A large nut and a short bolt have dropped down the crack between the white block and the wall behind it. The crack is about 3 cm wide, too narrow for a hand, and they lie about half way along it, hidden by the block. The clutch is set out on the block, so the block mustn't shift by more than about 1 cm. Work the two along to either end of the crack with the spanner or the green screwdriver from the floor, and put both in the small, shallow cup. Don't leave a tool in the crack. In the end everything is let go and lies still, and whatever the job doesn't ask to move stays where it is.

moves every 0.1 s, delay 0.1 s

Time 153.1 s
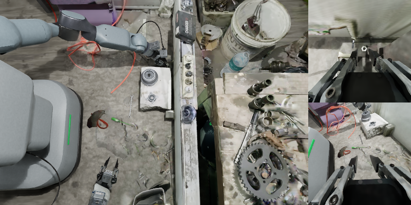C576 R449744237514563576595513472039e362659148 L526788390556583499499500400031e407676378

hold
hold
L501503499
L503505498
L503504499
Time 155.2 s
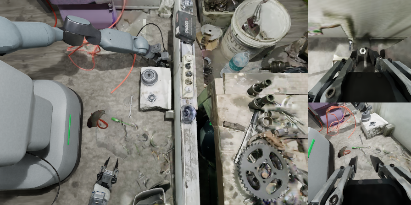C576 R449744237514563576595513472039e362659148 L529792389557582499498500400026e412677373

L499501500500500500480
L499501500500500500482
L499500500500500500482
L499500500500500500482
hold
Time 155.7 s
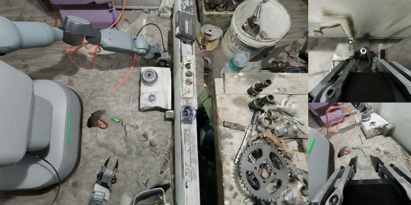C576 R449744237514563576595513472039e362659148 L529792389557582499498500400019e412677373

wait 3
L498496501
L496492501
L487483502
L481475502
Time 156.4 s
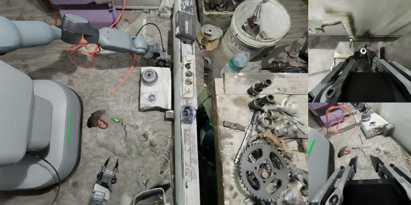C576 R449744237514563576595513472039e362659148 L527792389556583499498500400019e410677375

L470475505500501501490
L465477506499500503490
L464484513499499507490
L465490519500499511490
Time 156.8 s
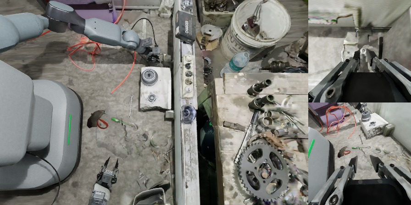C576 R449744237514563576595513472039e362659148 L512783394552586499500499400019e394672388

L468494524500498513490
L471496526500498514490
L480497520500499511490
L489497516501499507490
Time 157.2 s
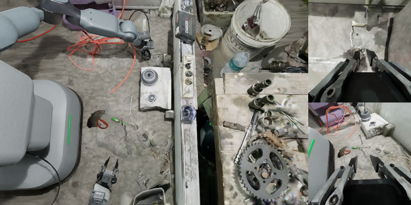C576 R449744237514563576595513472039e362659148 L498783403534594500502499400019e391666394

L495498508501499503490
L500498503e503493504
L502498502e503493504
L503498502
